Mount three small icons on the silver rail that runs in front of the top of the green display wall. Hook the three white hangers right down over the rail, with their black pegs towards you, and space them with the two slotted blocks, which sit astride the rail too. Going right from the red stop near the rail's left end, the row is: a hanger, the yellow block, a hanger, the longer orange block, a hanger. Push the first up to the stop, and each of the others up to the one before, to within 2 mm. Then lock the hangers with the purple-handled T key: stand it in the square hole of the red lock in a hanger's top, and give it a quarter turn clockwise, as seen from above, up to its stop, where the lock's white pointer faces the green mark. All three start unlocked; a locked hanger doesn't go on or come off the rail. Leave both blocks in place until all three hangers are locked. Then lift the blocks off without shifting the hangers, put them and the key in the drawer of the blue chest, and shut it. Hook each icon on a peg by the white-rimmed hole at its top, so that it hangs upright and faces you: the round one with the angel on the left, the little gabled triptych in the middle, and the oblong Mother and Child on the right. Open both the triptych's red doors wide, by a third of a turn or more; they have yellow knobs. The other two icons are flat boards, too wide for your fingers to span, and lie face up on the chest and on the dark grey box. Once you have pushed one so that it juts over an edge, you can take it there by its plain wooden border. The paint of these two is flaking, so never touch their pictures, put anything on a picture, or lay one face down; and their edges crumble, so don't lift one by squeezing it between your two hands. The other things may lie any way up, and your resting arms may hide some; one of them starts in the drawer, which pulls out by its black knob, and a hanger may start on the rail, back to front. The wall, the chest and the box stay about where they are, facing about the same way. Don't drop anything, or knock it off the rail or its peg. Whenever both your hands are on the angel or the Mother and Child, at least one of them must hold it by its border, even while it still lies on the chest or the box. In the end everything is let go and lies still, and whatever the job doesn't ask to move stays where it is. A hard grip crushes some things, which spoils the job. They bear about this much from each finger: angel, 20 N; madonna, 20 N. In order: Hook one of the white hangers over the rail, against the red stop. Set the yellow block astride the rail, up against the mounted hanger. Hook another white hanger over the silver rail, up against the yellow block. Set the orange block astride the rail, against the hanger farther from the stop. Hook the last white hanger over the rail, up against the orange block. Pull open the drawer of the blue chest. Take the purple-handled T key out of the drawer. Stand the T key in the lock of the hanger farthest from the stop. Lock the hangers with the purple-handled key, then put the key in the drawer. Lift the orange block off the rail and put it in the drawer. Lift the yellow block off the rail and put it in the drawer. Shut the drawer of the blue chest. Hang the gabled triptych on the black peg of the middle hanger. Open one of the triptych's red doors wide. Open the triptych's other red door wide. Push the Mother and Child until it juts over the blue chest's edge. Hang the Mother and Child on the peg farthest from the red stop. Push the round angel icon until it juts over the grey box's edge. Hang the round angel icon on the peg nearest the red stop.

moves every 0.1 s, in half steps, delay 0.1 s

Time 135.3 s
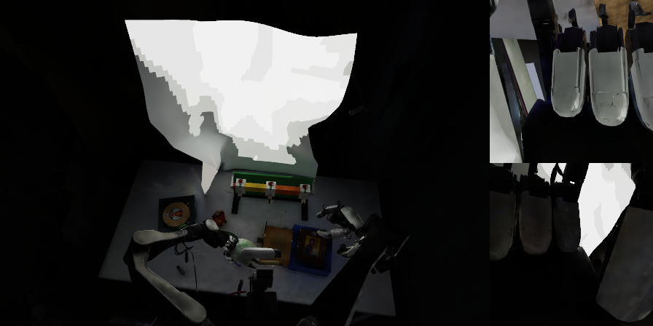C556 R565762360400500508492505400044 L489817342482586452595503470024

L501502499500500500512
L501500499500500500507
L499500499500500500506
L500500500500500500505
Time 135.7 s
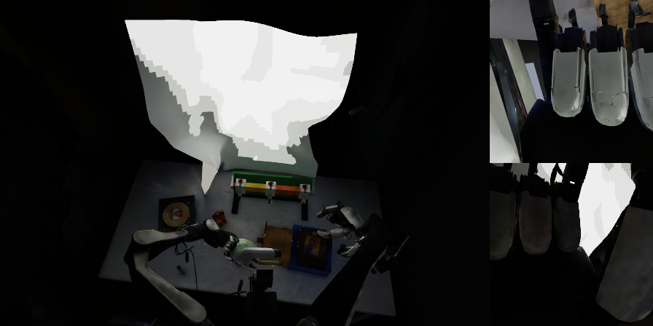C556 R565762360400500508492505400044 L489817342482586452595504470029

L500500500500498500505
hold
hold
hold
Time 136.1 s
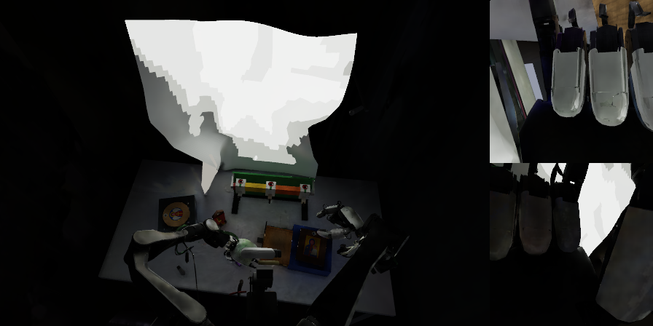C556 R565762360400500508492505400044 L489818342482586452596504471030

hold
R483508497511488495500 L501476499
R466514494523476492500 L501452499
R459514492524474494521 L483436502
R466512499524480494521 L463434508
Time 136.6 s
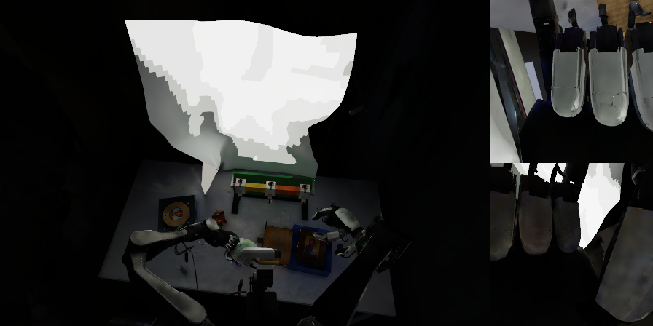C556 R561764358400504498503514401046 L489813341482585451595503471030

R473508501518484496516 L457450507
R475508499516484496510 L445464511
R476510498517484495507 L433472511
R473510498517484495506 L420474512
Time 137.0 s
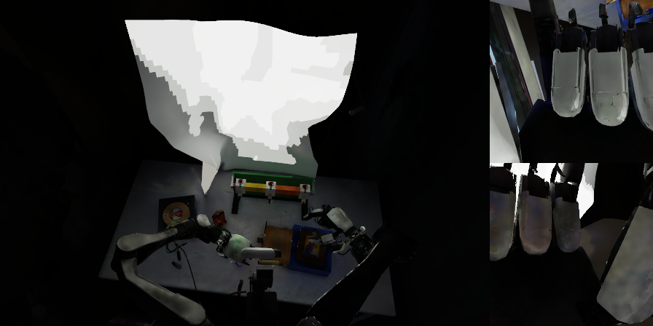C556 R555767357401510486516526405059 L481804342482586452595503470030

R482506501511490497505 L443484510
R480506500511490497500 L440490513
R477510499516486493500 L430490514
R470512495516482493500 L419488514
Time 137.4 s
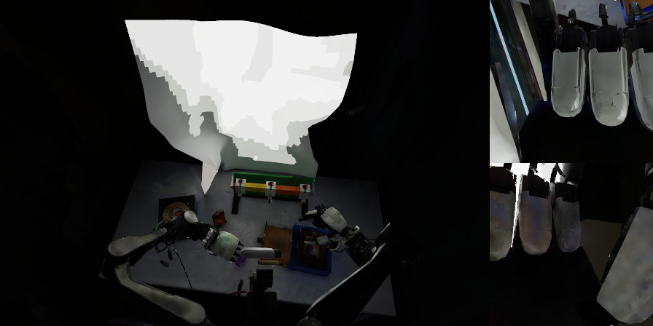C556 R551768357404515478526534410060 L471801343482586452595502469030

R482508501510490496500 L437492513
R482506501511490497500 L439490514
R476508498516486493500 L433486517
R469510496517482495500 L423484518
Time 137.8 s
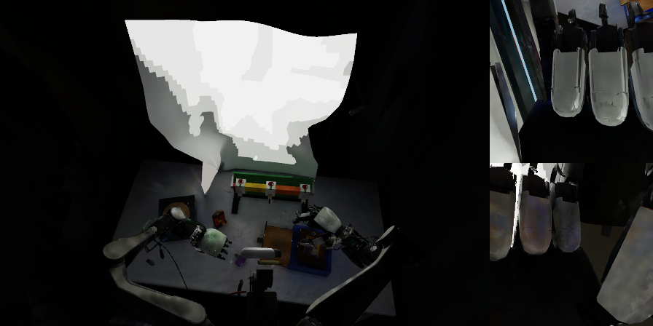C556 R546770355407521471536541416060 L459799345482586452595502470030

R480508500511488497500 L440490516
R475512499514486495500 L469496508
R462516495523478489500 L491498503
R452516493527474491500
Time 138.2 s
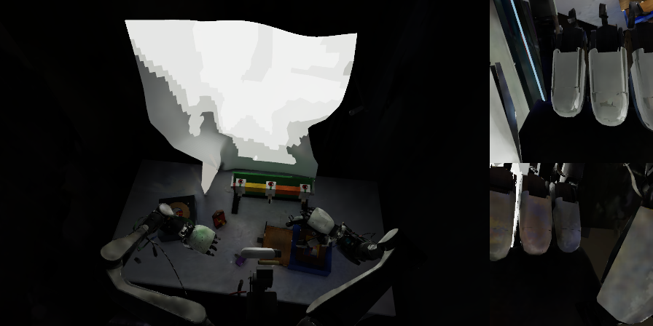C556 R541772354412530462548548426060 L450797348482586452596504471030

R451516497527474491500
R451518497526474489500
R451520497526474489500
R452520499527474491500
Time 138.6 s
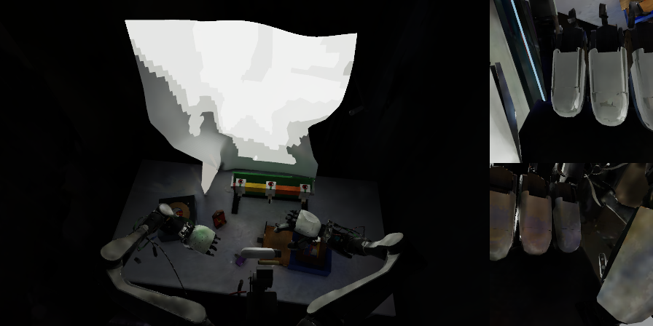C556 R531776352424544453565555447060 L450797348482586452596504471030

R452518499527474491500
R451518497527474491500
R451520497527476491500
R453520497526476489500
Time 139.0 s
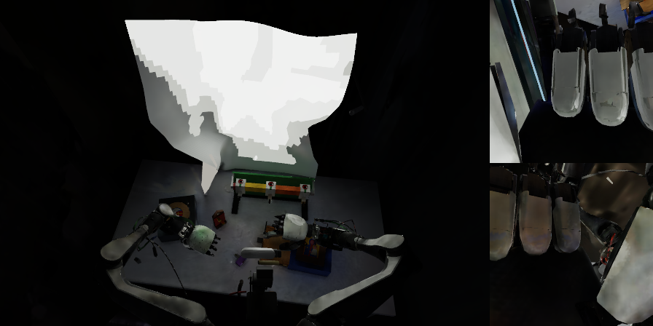C556 R522780350438559449577557472060 L450797348482586452596504471030

R453522497526474489500
R452520499527474491500
R452522499527474491500
R453522497527474491500
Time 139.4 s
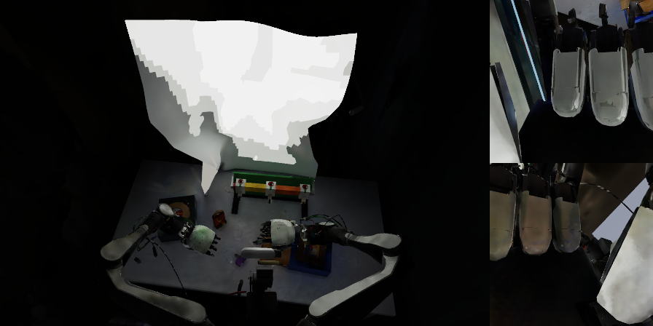C556 R515784348451571450584554495060 L450797348482586452596504471030

R455522499527474491500
R456524498527474491500
R456524498527474491500
R459526498526474489500
